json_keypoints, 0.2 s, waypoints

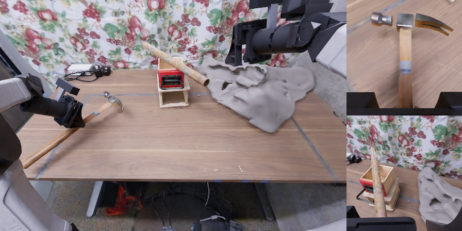R 467 -175 311, 85 31 -42, 35 -94 0, 64. L 414 407 72, 51 -35 -79, -58 -81 -2, 27. Camera 6 23 545, 69 1 -73, 0 -100 -1
{"right": {"points": [364.1, -212.7, 361.1, 452.0, -135.8, 311.0, 481.1, -214.4, 311.4]}, "left": {"points": [352.7, 449.0, 166.7, 399.9, 388.3, 71.6, 427.3, 426.5, 72.5]}}

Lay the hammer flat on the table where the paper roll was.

{"right": {"points": [364.1, -212.7, 361.1, 452.1, -135.9, 311.0, 481.0, -214.2, 311.3]}, "left": {"points": [347.3, 414.0, 156.3, 395.6, 361.8, 59.2, 408.3, 377.3, 59.2]}}
